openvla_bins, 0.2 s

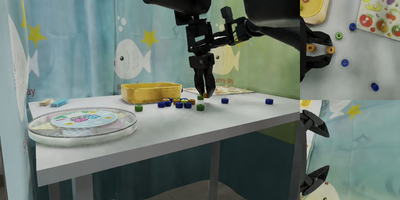R 247 -264 1226, -61 15 78, 77 -12 63, 92. L 223 -22 949, 20 92 33, 56 17 -81, 26. Camera 194, 0 -98 -19

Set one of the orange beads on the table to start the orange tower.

128 128 128 128 128 128 255 131 132 130 127 131 129 42
